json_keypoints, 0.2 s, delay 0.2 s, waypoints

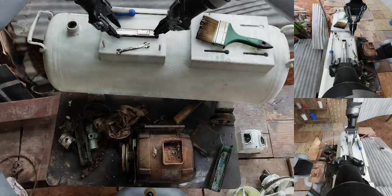R 535 -14 455, 4 64 -76, 100 -5 0, 7. L 582 101 402, -3 -48 -88, -100 6 0, 39. Camera 102 17 1013, 38 0 -92, -1 -100 0
{"right": {"points": [530.1, -91.0, 546.9, 521.2, -13.1, 455.1, 547.8, -14.5, 455.2]}, "left": {"points": [585.6, 158.4, 507.2, 552.6, 102.4, 402.2, 611.1, 98.9, 402.0]}}

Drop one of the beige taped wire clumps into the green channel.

{"right": {"points": [441.9, -114.1, 532.4, 416.3, -47.3, 434.5, 451.2, -42.7, 434.8]}, "left": {"points": [586.1, 162.6, 526.4, 551.3, 106.1, 421.6, 614.1, 102.6, 421.4]}}
